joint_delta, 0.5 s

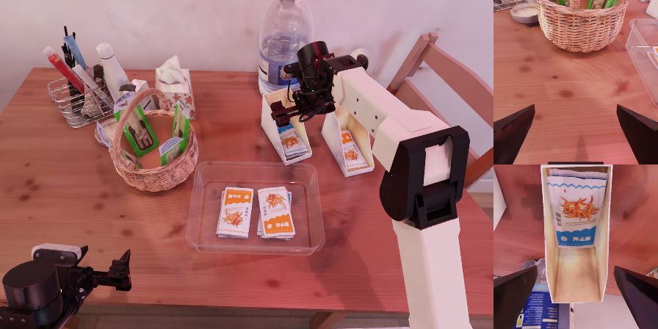R joints 16 133 125 -51 -3 -4, 551 -139 124, 46 16 -87, -35 94 0, 79. L joints -8 15 11 -27 1 -2, 216 271 91, 81 -14 -57, -13 -99 6, 88. Camera -20 0 696, 59 -2 -80, -3 -100 0

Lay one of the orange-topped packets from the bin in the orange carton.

R498463484478494498499
